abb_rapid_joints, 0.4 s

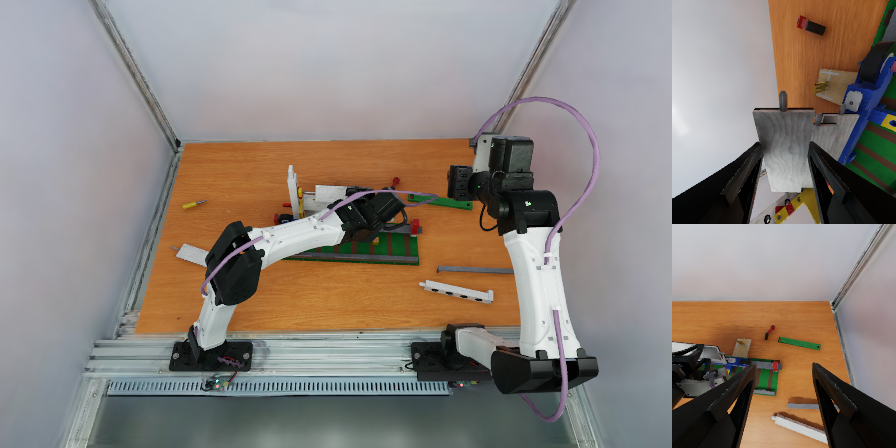R joints 2 65 84 -57 0 0, 315 -293 348, 78 3 -62, 4 -100 -1, 57. L joints -59 118 100 -35 -51 50, 369 -62 192, 85 7 -52, -52 7 -85, 46. Camera -173 -9 944, 52 0 -85, 0 -100 0
T_ROB_R: MoveAbsJ [1.8,65.2,84.3,-57.1,-0.2,0.3], vmax, fine, tool0;
T_ROB_R: g_MoveTo 57.2;
T_ROB_L: MoveAbsJ [-59.3,118.1,99.9,-35.3,-50.8,50.5], vmax, fine, tool0;
T_ROB_L: g_MoveTo 45.5;

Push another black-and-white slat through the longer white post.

T_ROB_R: g_MoveTo 57.1;
T_ROB_L: MoveAbsJ [-59.4,118.2,99.7,-34.1,-52.0,50.3], vmax, fine, tool0;
T_ROB_L: g_MoveTo 34.3;
